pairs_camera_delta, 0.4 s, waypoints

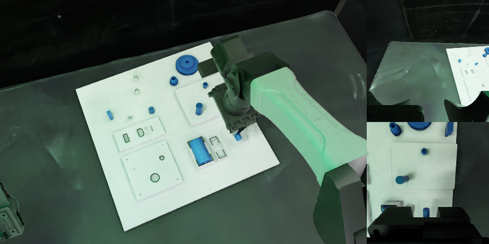R 120 21 771, -6 23 97, 92 -38 15, 11. L -304 144 534, -24 -38 90, 95 -29 13, 73. Camera 767, 0 -42 -91

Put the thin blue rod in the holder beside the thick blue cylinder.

R: position x=-29 y=+18 z=-27 rotation rx=-1.4 ry=+0.5 rz=-0.5 grip=-11 | L: position x=+0 y=+0 z=+0 rotation rx=-0.1 ry=+0.0 rz=+0.0
